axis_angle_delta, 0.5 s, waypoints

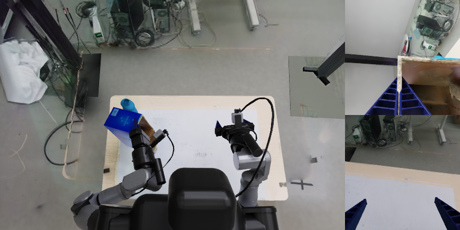R 434 -212 299, 79 14 -59, 16 -99 -1, 103. L 415 208 353, 95 21 -22, -15 -29 -94, 4. Camera 57 31 1389, 35 1 -94, 1 -100 -1

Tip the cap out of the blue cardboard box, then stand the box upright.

left position: -0.8 -4.1 -0.9; rotation: -0.95 0.31 0.05 22.7; gripper: 0.0
